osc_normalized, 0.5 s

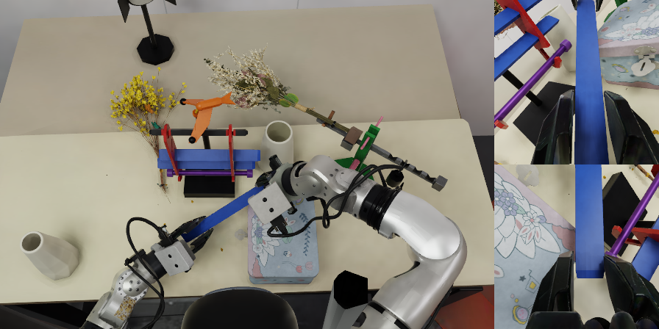R 316 -41 126, 24 49 -84, 71 51 49, 21. L 265 69 85, 64 -76 -13, -70 -51 -50, 22. Camera -9 -3 864, 46 -2 -89, -5 -100 -1

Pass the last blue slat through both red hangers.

[-0.002, -0.003, -0.006, -0.005, 0.004, -0.003, 1.00, 0.003, -0.002, 0.003, -0.002, -0.004, 0.009, 0.16]
